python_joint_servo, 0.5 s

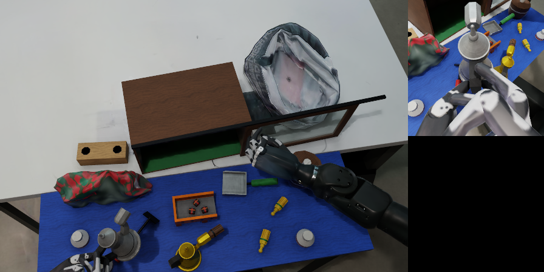R joints -49 -46 63 9 -108 9 -23, 550 -138 139, 75 16 -64, -19 98 3, 24, tips -74 89 151, -80 135 161, -83 101 130, -110 121 131, -97 103 84. L joints -17 78 -35 -19 102 8 66, 291 214 213, 55 -58 -61, -65 -75 12, 12, tips 65 102 153, 68 139 158, 74 111 130, 101 133 132, 88 112 84. Camera 140 38 957, 46 -5 -89, -11 -99 0
right.servo_j([-0.857, -0.809, 1.098, 0.163, -1.880, 0.166, -0.393])
right.gripper.move(0.024)
right.move_thumb(-0.074, 0.089, 0.151)
right.move_index(-0.080, 0.135, 0.161)
right.move_middle(-0.083, 0.101, 0.130)
right.move_ring(-0.110, 0.121, 0.131)
right.move_little(-0.097, 0.103, 0.084)
left.servo_j([-0.292, 1.358, -0.604, -0.338, 1.781, 0.141, 1.158])
left.gripper.move(0.012)
left.move_thumb(0.065, 0.102, 0.153)
left.move_index(0.068, 0.139, 0.158)
left.move_middle(0.074, 0.111, 0.130)
left.move_ring(0.101, 0.133, 0.132)
left.move_little(0.088, 0.112, 0.084)

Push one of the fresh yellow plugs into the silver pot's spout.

right.servo_j([-0.854, -0.858, 1.090, 0.055, -1.875, 0.134, -0.326])
right.gripper.move(0.030)
right.move_thumb(-0.074, 0.090, 0.151)
left.servo_j([-0.346, 1.272, -0.635, -0.427, 1.828, 0.065, 1.002])
left.gripper.move(0.000)
left.move_index(0.068, 0.139, 0.157)
